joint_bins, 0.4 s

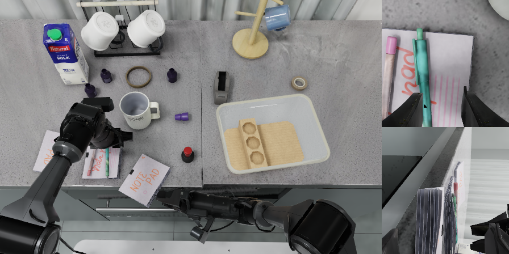R joints 46 103 -29 -39 -64 -74, 174 73 31, 15 97 -21, 3 20 98, 61. L joints -16 92 -73 4 64 -21, 327 236 61, 18 3 -98, 8 -100 -2, 27. Camera -3 8 849, 44 0 -90, 1 -100 1

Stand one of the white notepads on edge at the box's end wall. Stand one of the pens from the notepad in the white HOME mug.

128 128 128 129 128 128 153 137 128 128 126 129 131 66
